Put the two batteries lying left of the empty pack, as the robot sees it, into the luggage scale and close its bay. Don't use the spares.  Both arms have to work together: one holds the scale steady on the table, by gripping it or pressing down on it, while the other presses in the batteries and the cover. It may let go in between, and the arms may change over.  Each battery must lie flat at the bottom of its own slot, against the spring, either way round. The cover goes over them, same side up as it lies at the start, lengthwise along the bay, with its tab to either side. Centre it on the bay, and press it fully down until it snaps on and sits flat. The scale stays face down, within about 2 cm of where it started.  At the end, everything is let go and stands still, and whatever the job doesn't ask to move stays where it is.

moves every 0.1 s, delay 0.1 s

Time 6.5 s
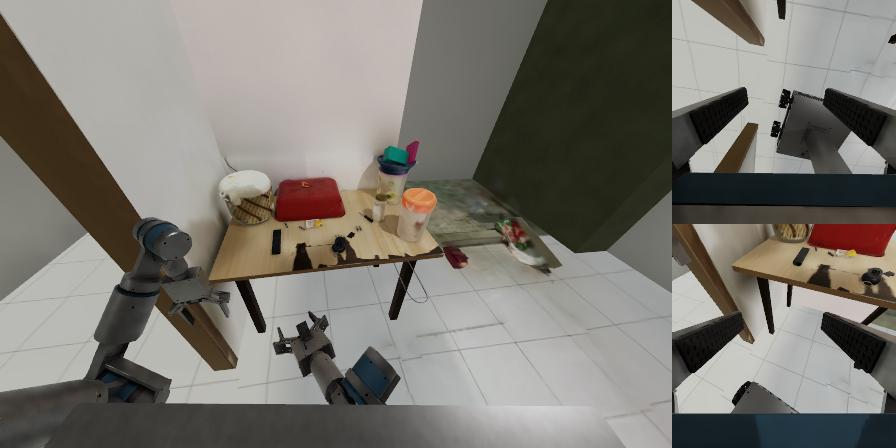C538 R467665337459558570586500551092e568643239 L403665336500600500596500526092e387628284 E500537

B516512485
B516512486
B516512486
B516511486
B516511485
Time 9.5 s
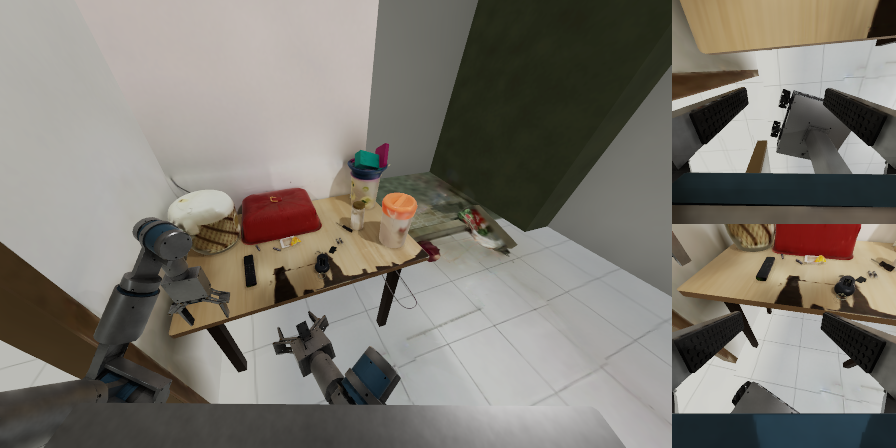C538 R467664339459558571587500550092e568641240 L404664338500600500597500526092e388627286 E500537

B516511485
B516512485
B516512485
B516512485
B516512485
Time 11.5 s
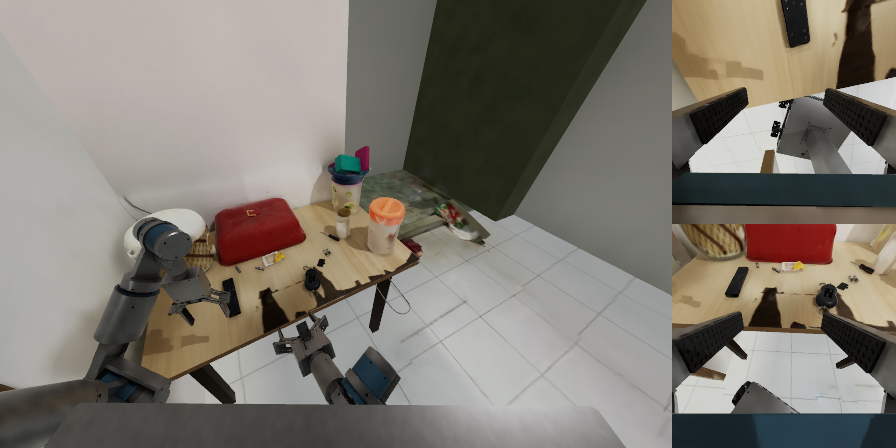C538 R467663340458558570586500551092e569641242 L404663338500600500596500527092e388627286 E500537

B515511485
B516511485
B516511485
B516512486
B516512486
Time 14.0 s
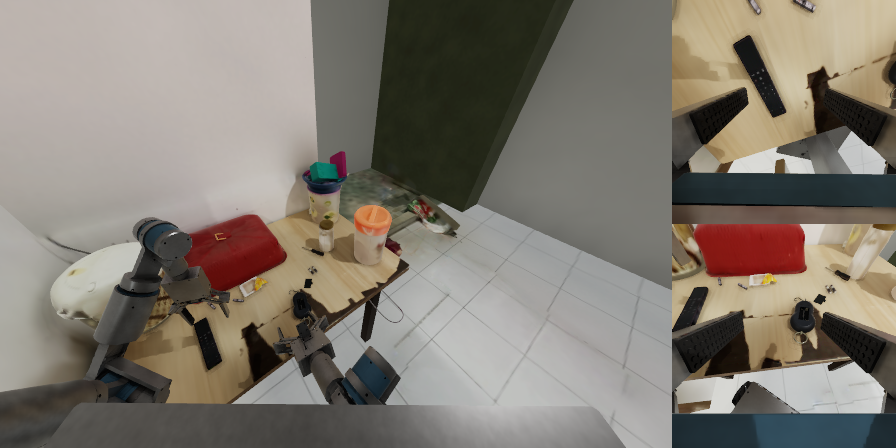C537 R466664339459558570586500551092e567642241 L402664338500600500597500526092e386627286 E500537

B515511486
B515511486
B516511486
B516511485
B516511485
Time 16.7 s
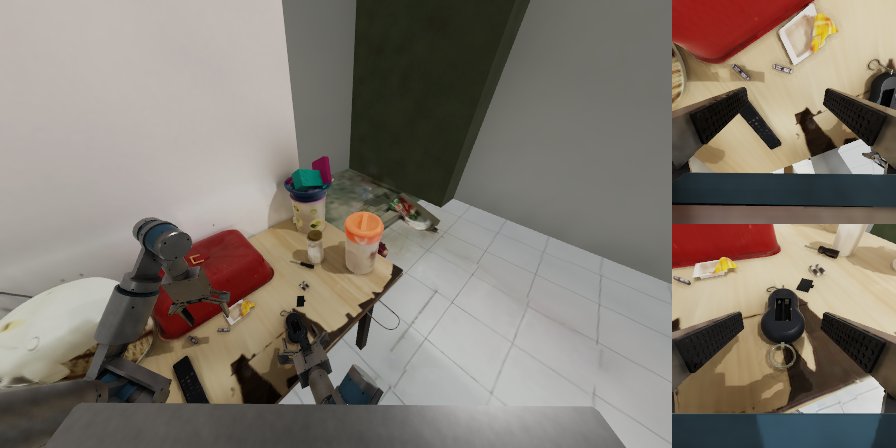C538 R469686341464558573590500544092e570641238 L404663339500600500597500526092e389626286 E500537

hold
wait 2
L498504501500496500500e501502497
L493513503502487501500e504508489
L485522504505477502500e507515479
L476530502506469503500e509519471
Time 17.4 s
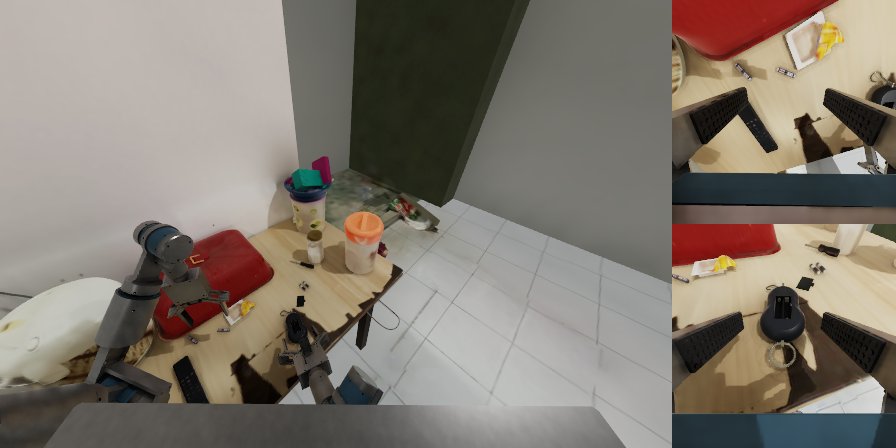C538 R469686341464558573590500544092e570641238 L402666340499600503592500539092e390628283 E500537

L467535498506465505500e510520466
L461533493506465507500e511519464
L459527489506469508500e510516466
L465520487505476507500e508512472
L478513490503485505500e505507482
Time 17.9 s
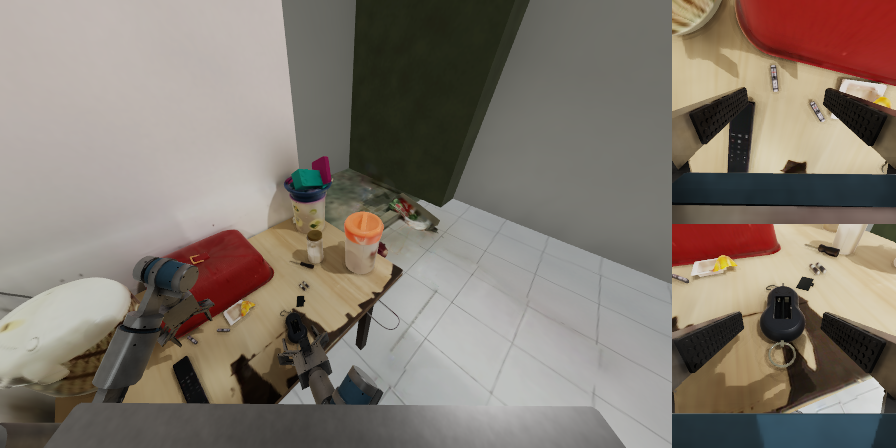C538 R469686341464558573590500544092e570641238 L384682338484598510553500585092e394637268 E500537

L491505496501495502500e502502493
L498501499
hold
hold
hold
R499502502 L500503500500500500460
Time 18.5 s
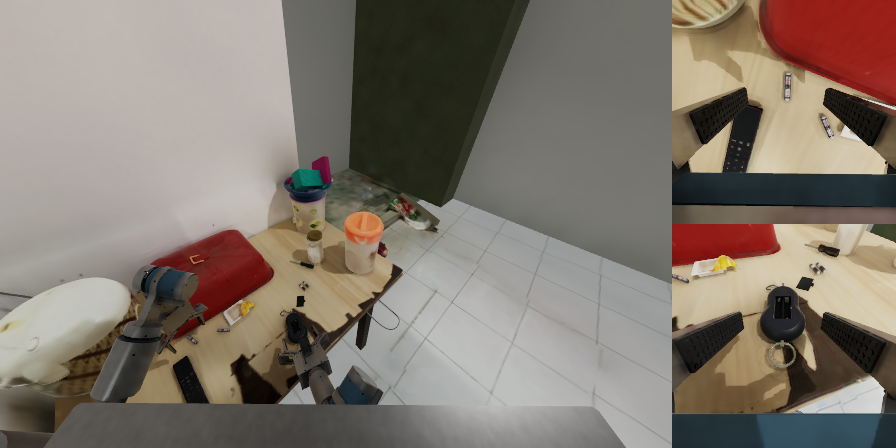C538 R469686341464558573590500544092e570641238 L380685336480598510545500589092e396639263 E500537

R498503503 L501506500500500500460
R498503503 L501506500500501500460
R498503503 L500505500500501500463
R499503503e502500511 L501505500500500500479
R499503503e503501513 L501505500500500500492e507501498
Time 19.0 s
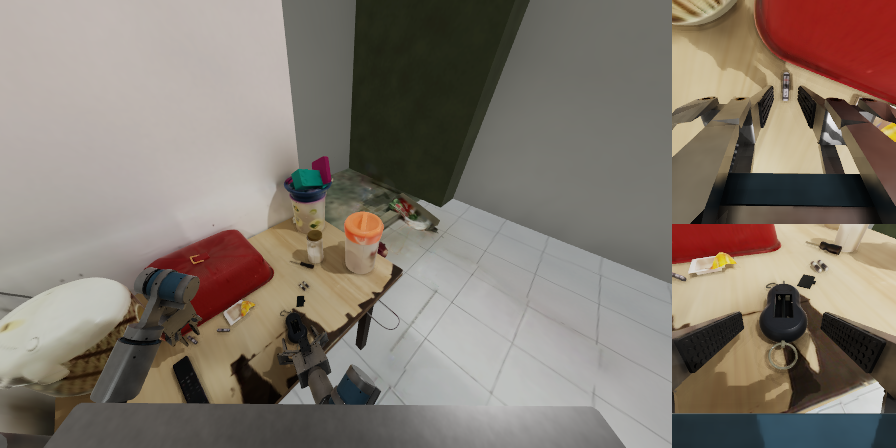C538 R468687342463558573590501544092e570641239 L380686336480597511545500589028e396639262 E500537

R498502503 L500505500e508501498
R499502503 L500504500
R499502502 L501503500
R499502502 L501503500500501500500
R499503502 L500504500
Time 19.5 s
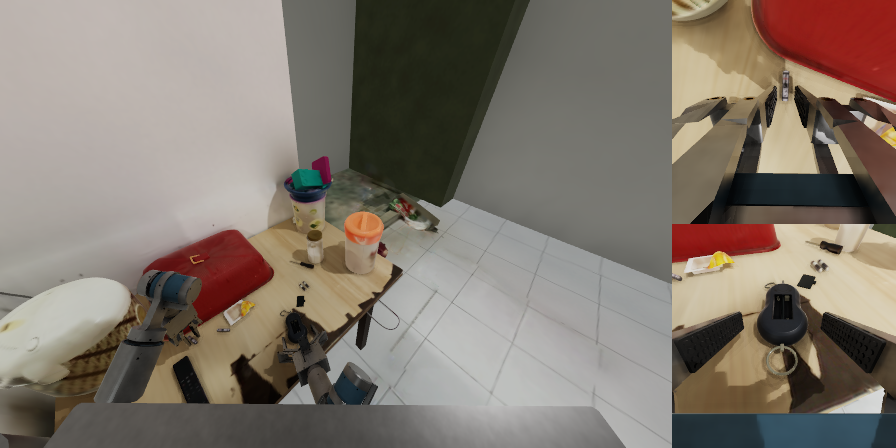C538 R468688344464558573590500544092e570641242 L380689336480597511546500589024e398640261 E500537

R499502501 L500503500
R499501501 L500502500
R499502502e501500508 L501503500e507501499
R499502502e501500508 L501504500500501500500e508501499
R500501502 L501502500
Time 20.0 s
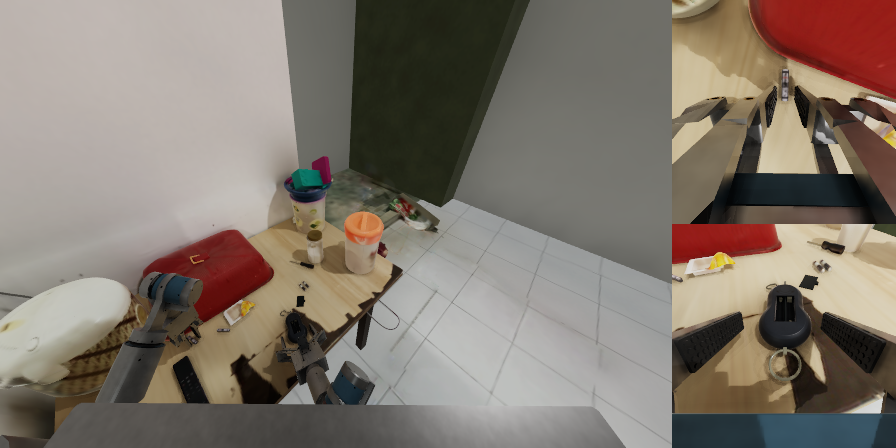C538 R466689345463557573589501545092e570641244 L381690336480597511547500588024e399640260 E500537

R500502502 L500502500
R499502502 L500503500
L500503500
R499500501
hold
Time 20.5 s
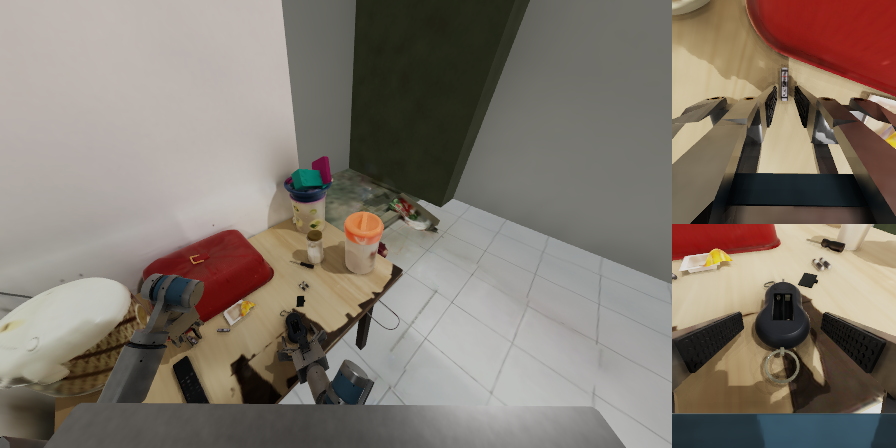C538 R467690345464558573590500544092e570641245 L381691336480597511547500588024e400641259 E500537

Le505500500
Le505500500
hold
hold
hold
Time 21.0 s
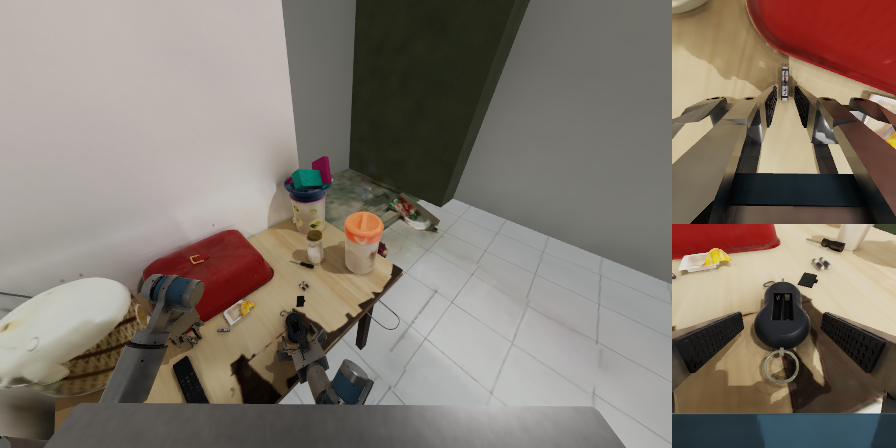C538 R467690345464558573590500544092e570641245 L381692336480597511547500588024e401641259 E500537

L500501500
hold
R500500500500501500460 L500501500500500500492
R500501500500500500460 L500501500500500500492
R500500500500500500460 L500500500500500500495
R500500500500500500460
R501501500500500499460
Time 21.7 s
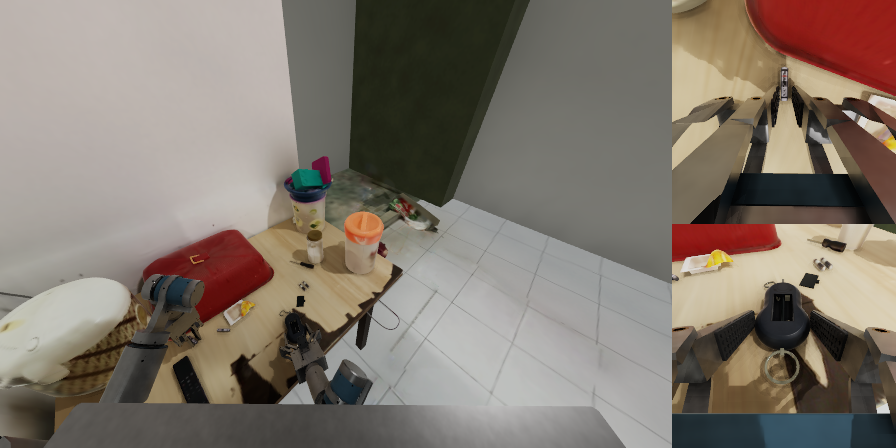C538 R466690345464558573590501544069e569641245 L381692336480597511547499588016e401641259 E500537

R500500500500500500460
L499500500500500500484
L500500500500500500484
L500500500500500500495
hold
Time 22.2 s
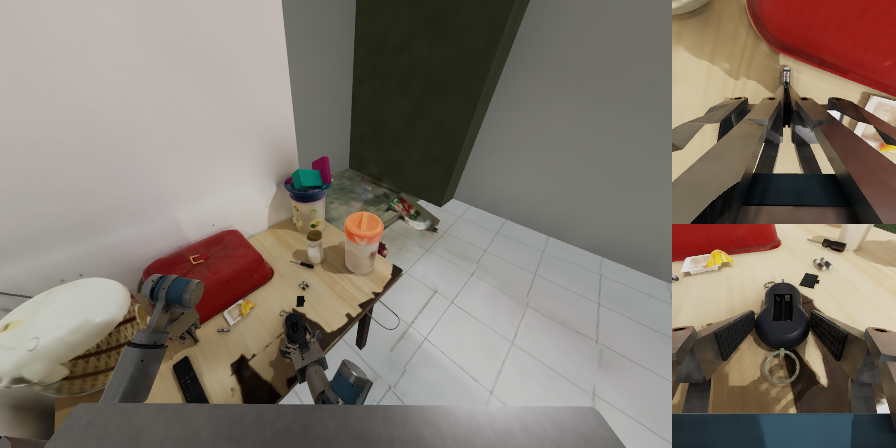C538 R466690345464558573590501544069e569641245 L380692337480597511547499588001e401641259 E500537

hold
L501501500500500500494
L501500500500500500493
L500500500500500500493
L500500500500500500493
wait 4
L499497500
L500493500
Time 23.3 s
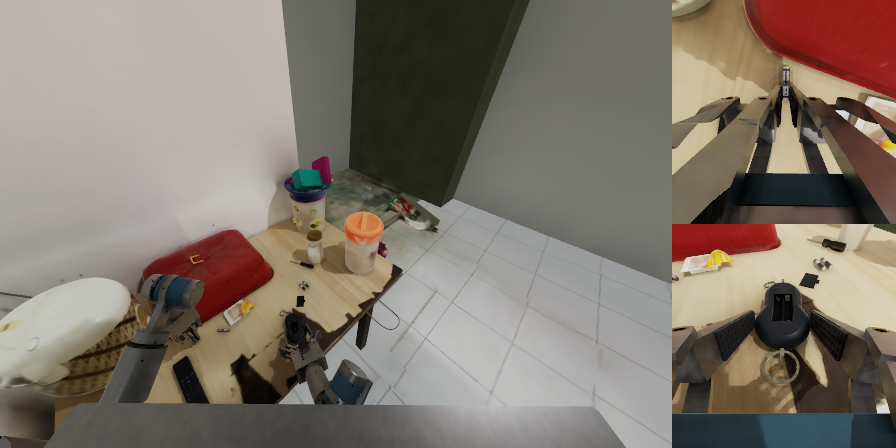C538 R466690345464558573590501544069e569641245 L380692337480597512547499588009e401641259 E500537

L500490500
L500488500
L500487501
L500487501
L500488500
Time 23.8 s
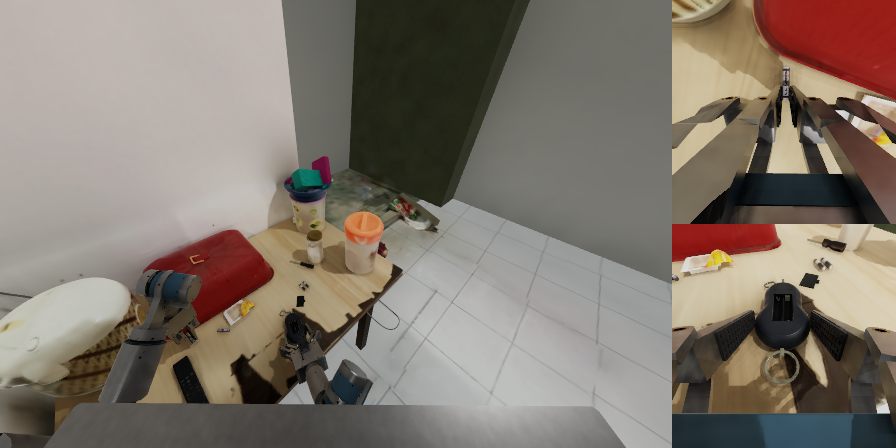C538 R466690345464558573590501544069e569641245 L380687336480598510546500589009e401640262 E500537

L500488500
L499487501e506498509
L500487501e507497509
L501488501
L499487500
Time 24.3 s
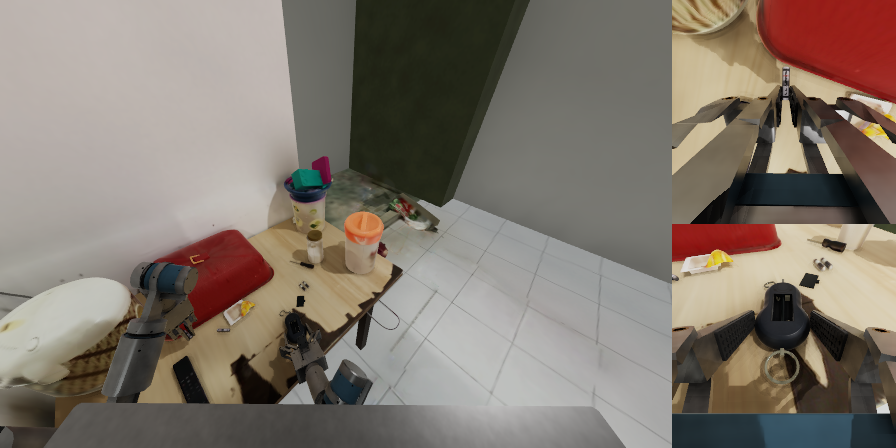C538 R466690345464558573590501544069e569641245 L381681336480597510547500588009e402639265 E500537

L500492500
L500498501
hold
hold
L513502505499503499493e503499504
L548508518498510495492e511496512
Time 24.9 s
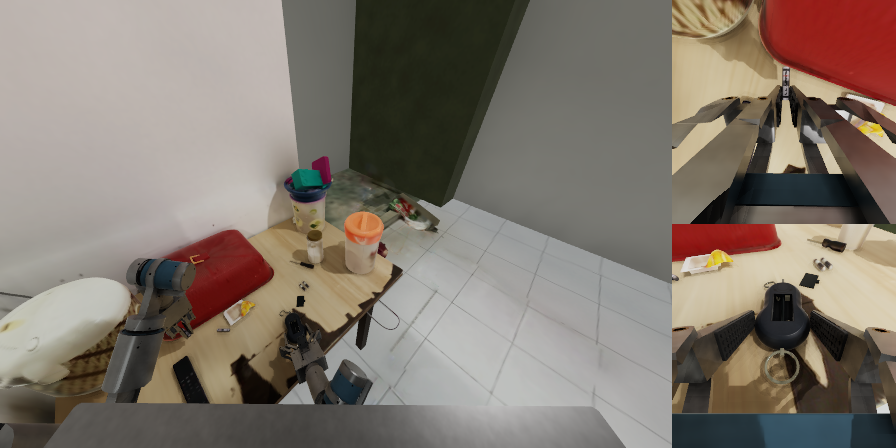C538 R466690345464558573590501544069e569641245 L381678336481598510548500588009e404638268 E500537

L590512529496518491493e521492522
L620510528495524490493e529488529
L633505518494527492492e533484532
L630500504494528494492e535480532
L611496493494525496492e533480527
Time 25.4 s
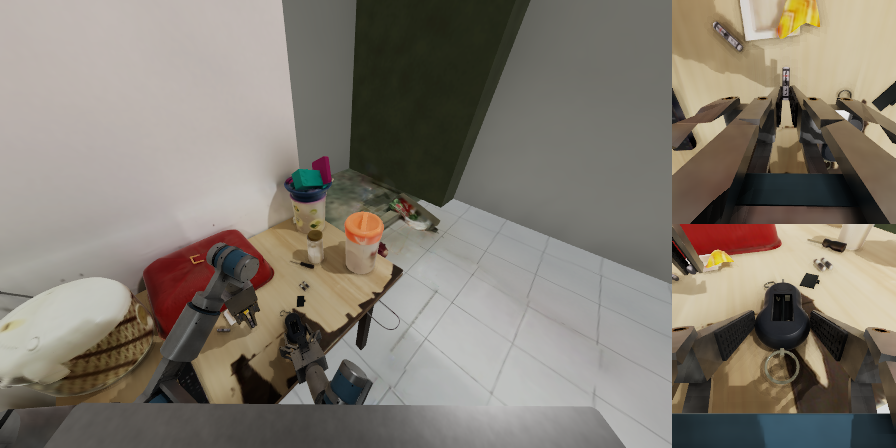C538 R466690345464558573590501544069e569641245 L443683346499600504581499559009e416632281 E500537

L581495487496518499492e526482521
L548496490498511500493e516488513
L518499497499505500492e507495505
L503500500
hold
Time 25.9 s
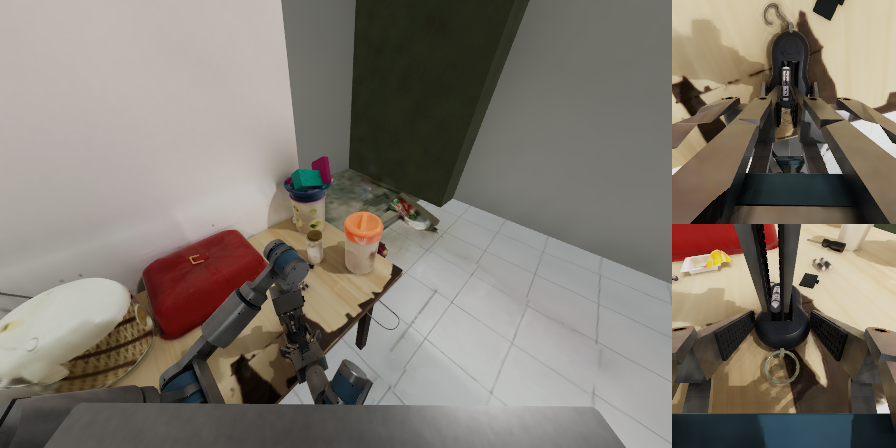C538 R466690345464558573590501544069e569641245 L466681342500600499590500544009e425626288 E500537

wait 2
L500501500
L500503500
L500504500e486499507
L500504500e482497509
L498502501
L499502500
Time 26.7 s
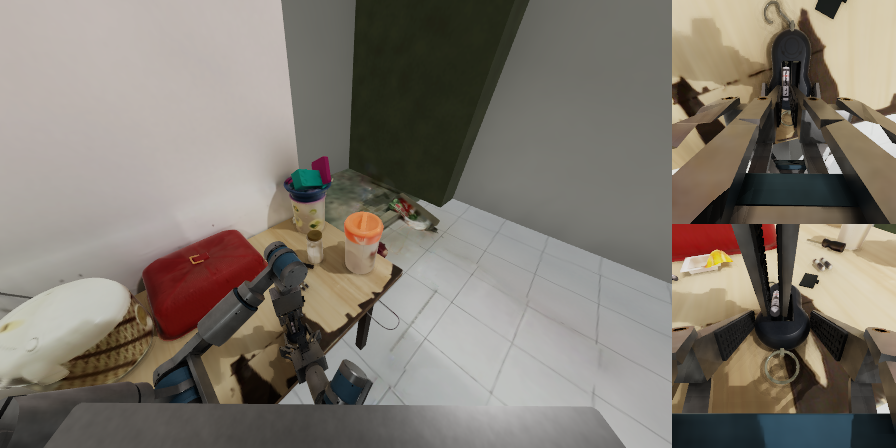C538 R466690345464558573590501544069e569641245 L466683342500600499590500544009e421626290 E500537

L500504499
L500504500e486497507
L500503500e484495510
L499502500
L500503500
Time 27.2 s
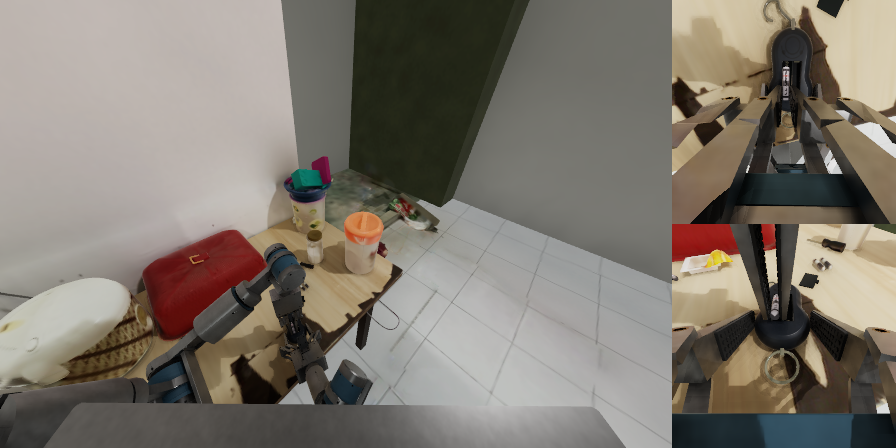C538 R466690345464558573590501544069e569641245 L466684342500600499590500544009e417625292 E500537

L500503501
L499503501e490496506
L499503501e488495507
L499502501
hold
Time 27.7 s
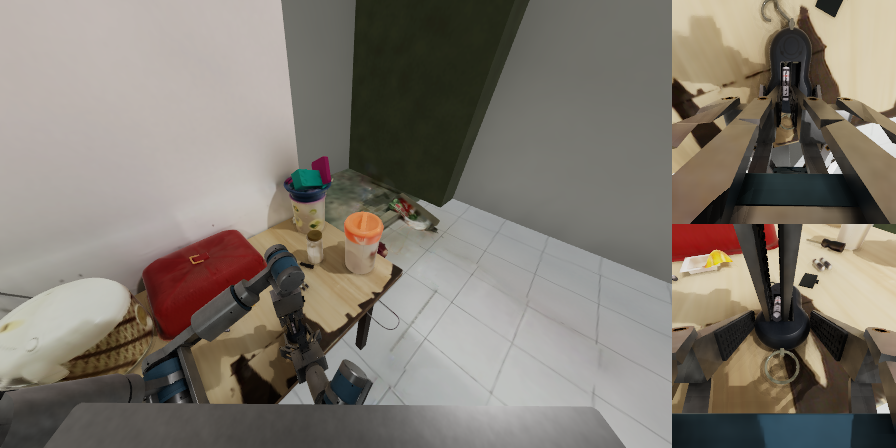C538 R466690345464558573590501544069e569641245 L466685343500600500590500544009e414624294 E500537

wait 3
L500501500
L499502499500499500493
hold
hold
L500500500501500500514
L500500500501500500508
L500501500500500500506e497498503
Le498497503
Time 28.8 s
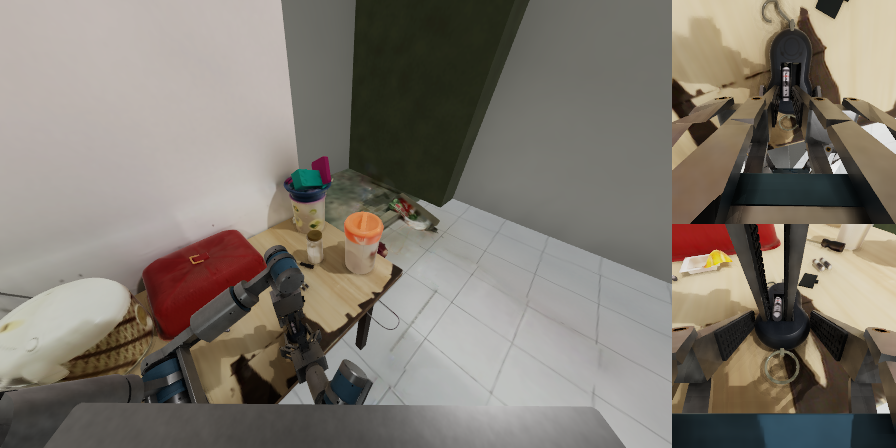C538 R466690345464558573590501544069e569641245 L466686343500600500590500544016e413624294 E500537

hold
hold
L500496500
L500492500
L501491500
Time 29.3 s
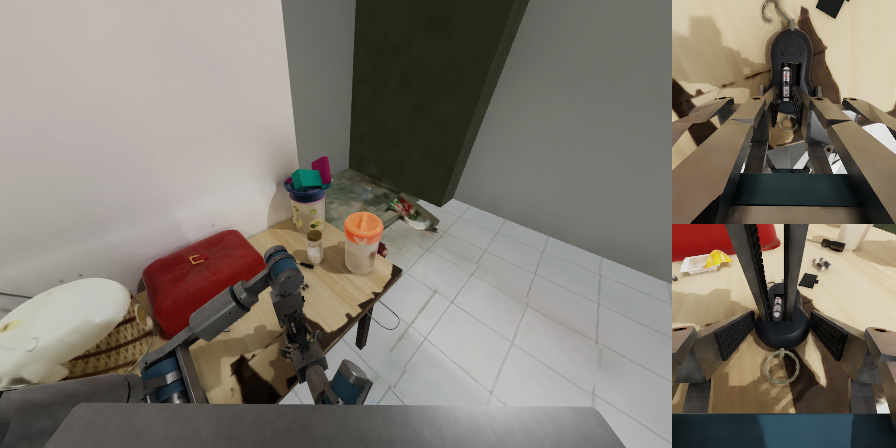C538 R466690345464558573590501544069e569641245 L466686343500600500590500544016e413623294 E500537

L502492499
L503495498e497495506
L503498497e495495506
L501500498500500500484
L500500499500500500484
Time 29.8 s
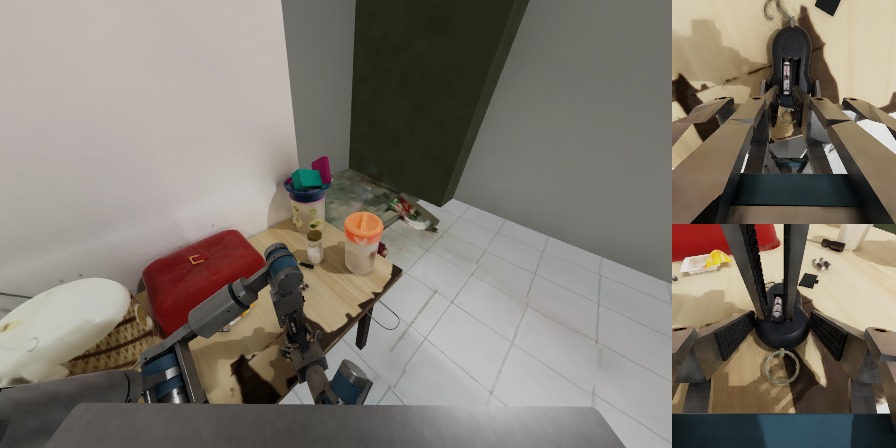C538 R466690345464558573590501544069e569641245 L466683341500600500590500544011e412622296 E500537

L500500500500500500495
hold
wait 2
L501502500
L501505500
L501503500
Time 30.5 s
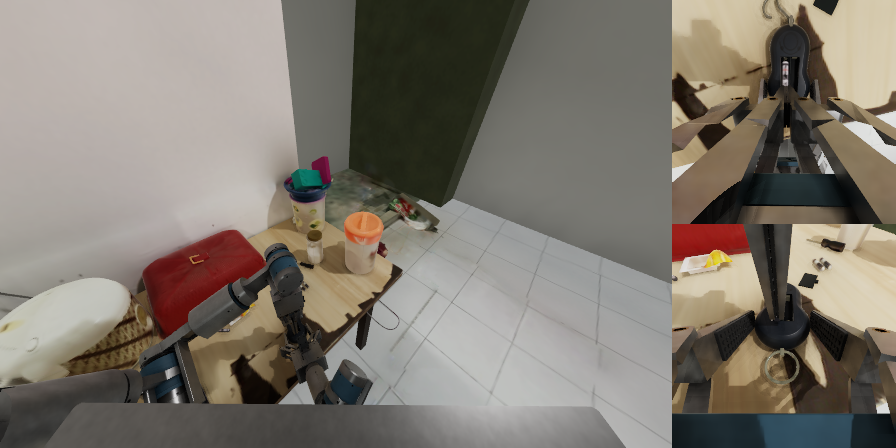C538 R466690345464558573590501544069e569641245 L467683341500600500590500544000e412622296 E500537

L500502501
L498503503
L498502503
L499502502
L499502502
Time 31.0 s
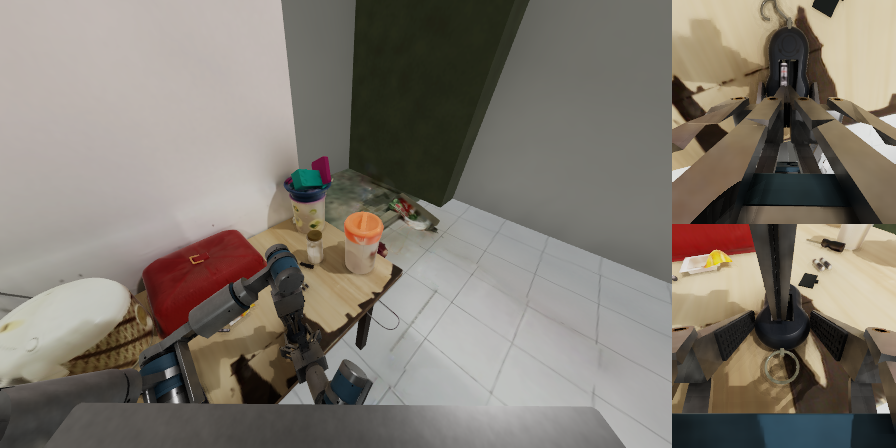C538 R466690345464558573590501544069e569641245 L467684342500600500590500544000e412622296 E500537

L499502503
L499502503
L498502502
L498502502e496496504
L499503502e496496504
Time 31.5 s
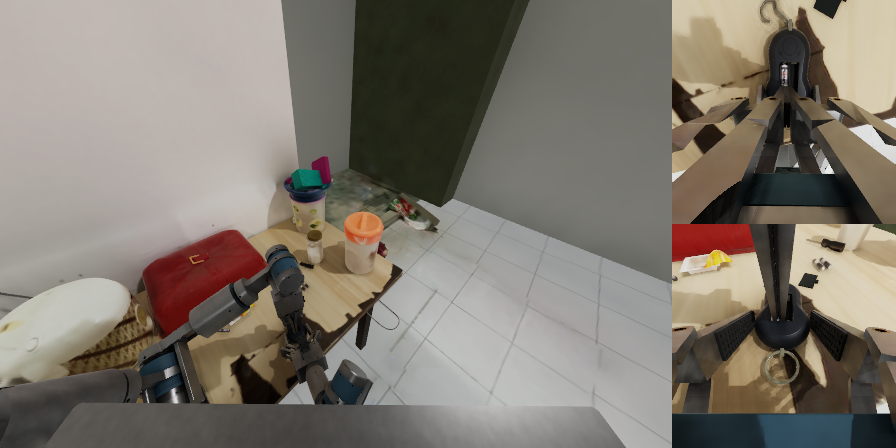C538 R466690345464558573590501544069e569641245 L466686343500600500590500544000e411622296 E500537

L499503502
L499502501
L500502501
L500503501
L499503501
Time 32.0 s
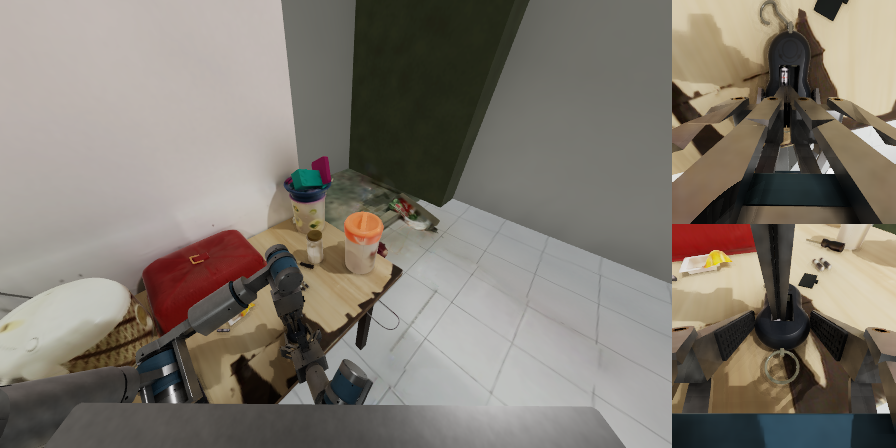C538 R466690346464558573590501544069e569640245 L466686344501600500590499544000e410621297 E500537

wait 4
L500497501
L500493501
L499489501500500500532
L500488500500500500532
L500488500500500500525
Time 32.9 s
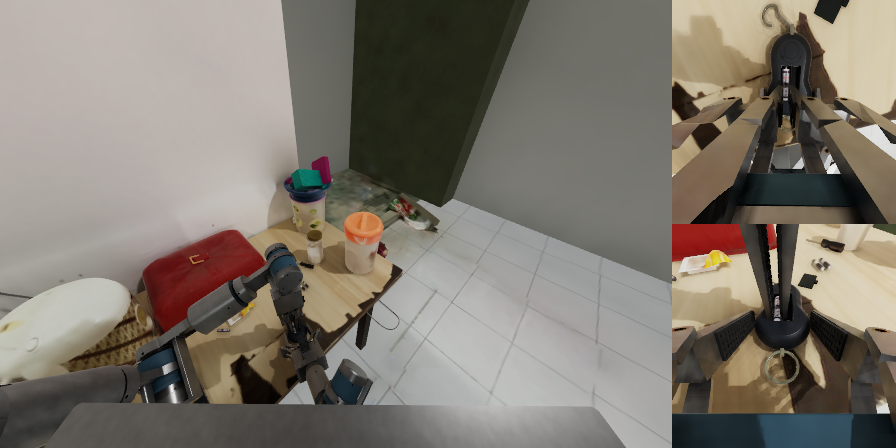C538 R466690346464558573590500544069e569640245 L465685344500600500590500544016e410621298 E500537

L500487500500500500507
L500493500
hold
hold
hold
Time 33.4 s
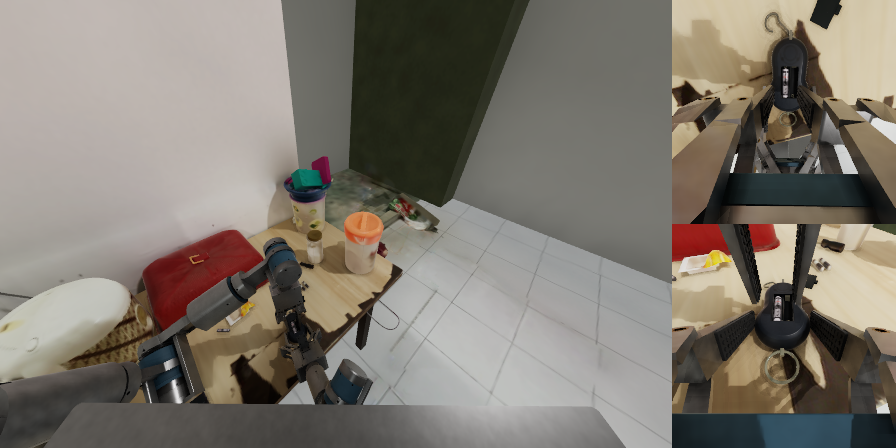C538 R466690346464558573590500544069e569640245 L466681344500600500590500544030e410620299 E500537

L497500501500498500500e499500500
L487501503498492499500e494503496
L474503506497485497500e487508492
L461505507497478496500e480511487
L449506507496473495500e476513483
L438507507496469495500e473514480
